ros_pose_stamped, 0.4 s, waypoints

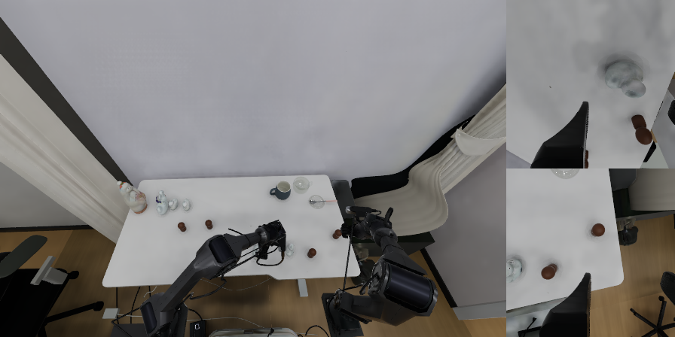R 250 -430 232, 24 -14 -96, -17 -98 10, 80. L 263 -37 100, 8 27 -96, -99 16 -4, 90. Camera -54 11 1057, 63 -3 -78, -5 -100 1
right_pose: {position: {x: 0.2498, y: -0.4302, z: 0.2323}, orientation: {x: 0.987, y: -0.079, z: 0.127, w: 0.062}}
right_gripper: {position: 0.0800}
left_pose: {position: {x: 0.2634, y: -0.0370, z: 0.1000}, orientation: {x: -0.645, y: 0.751, z: 0.076, w: 0.119}}
left_gripper: {position: 0.0898}

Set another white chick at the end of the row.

right_pose: {position: {x: 0.2495, y: -0.4304, z: 0.2323}, orientation: {x: 0.987, y: -0.079, z: 0.126, w: 0.062}}
right_gripper: {position: 0.0798}
left_pose: {position: {x: 0.2517, y: -0.0487, z: 0.0799}, orientation: {x: -0.620, y: 0.769, z: 0.089, w: 0.130}}
left_gripper: {position: 0.0905}
